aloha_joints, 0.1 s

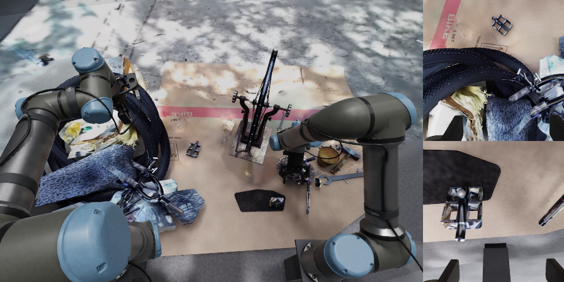R joints -78 -138 -107 -69 100 10, 381 -398 181, -69 1 -73, -3 -100 1, 87. L joints -76 -79 -113 -65 86 82, 484 350 614, 23 -4 -97, -91 -37 -20, 88. Camera -101 22 1313, 55 0 -84, 1 -100 0
[-1.320, -1.379, -1.966, -1.137, 1.501, 1.429, 1.00, -1.368, -2.405, -1.870, -1.202, 1.743, 0.173, 1.00]

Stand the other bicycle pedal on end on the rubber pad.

[-1.409, -1.567, -1.908, -1.097, 1.519, 1.754, 1.00, -1.368, -2.405, -1.870, -1.202, 1.743, 0.173, 1.00]
